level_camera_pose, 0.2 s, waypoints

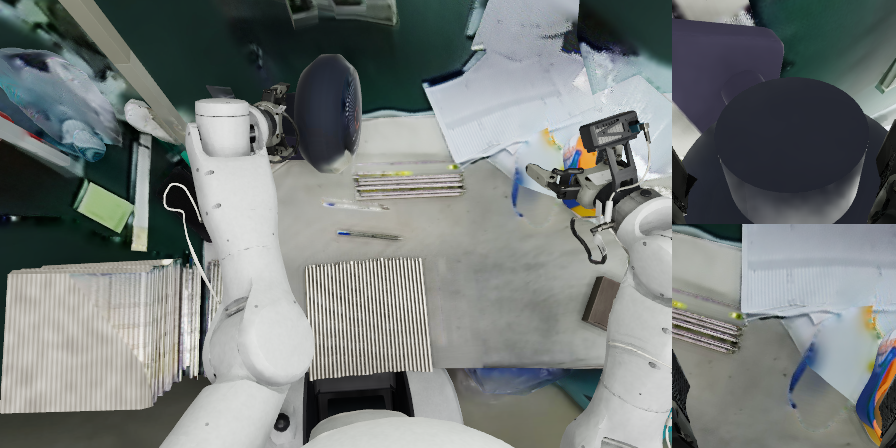R 367 677 232, -27 60 75, 95 2 32, 121. L -103 813 355, 27 84 47, 2 -49 87, 115. Camera 904, 0 99 17, 100 0 0
R592669308473560575595502532121 L474703339527584547502451587115

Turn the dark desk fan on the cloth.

L475704338527584546502451587073
